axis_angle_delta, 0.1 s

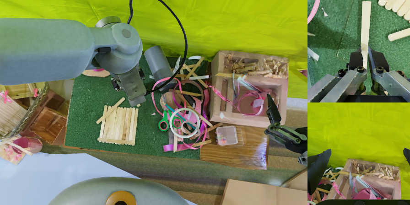R 419 -348 285, 94 22 -26, 22 -97 -2, 92. L 464 5 14, 0 0 -100, -48 87 0, 9. Camera 272 -83 757, 20 2 -98, 10 -100 0

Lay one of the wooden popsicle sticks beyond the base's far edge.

right position: 0.2 1.5 -1.5; rotation: -0.43 0.89 0.12 4.5; gripper: 5.1
left position: 0.0 -0.1 0.4; rotation: -0.12 -0.02 -0.99 0.4; gripper: 2.0
